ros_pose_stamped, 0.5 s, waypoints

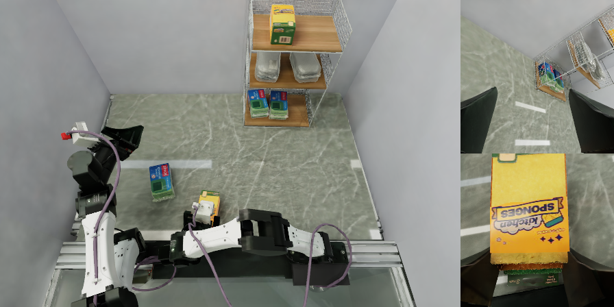R 102 81 39, 83 -15 -54, -18 -98 1, 67. L 295 296 311, 99 -15 -2, -8 -67 73, 85. Camera -170 0 974, 51 -1 -86, 0 -100 1
right_pose: {position: {x: 0.1018, y: 0.0805, z: 0.0386}, orientation: {x: 0.873, y: -0.075, z: 0.479, w: 0.046}}
right_gripper: {position: 0.0665}
left_pose: {position: {x: 0.2947, y: 0.2955, z: 0.3115}, orientation: {x: 0.674, y: 0.238, z: 0.619, w: 0.326}}
left_gripper: {position: 0.0846}

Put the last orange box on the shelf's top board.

right_pose: {position: {x: 0.1218, y: 0.0704, z: 0.0786}, orientation: {x: 0.875, y: -0.073, z: 0.475, w: 0.046}}
right_gripper: {position: 0.0511}
left_pose: {position: {x: 0.2947, y: 0.2955, z: 0.3114}, orientation: {x: 0.675, y: 0.233, z: 0.617, w: 0.330}}
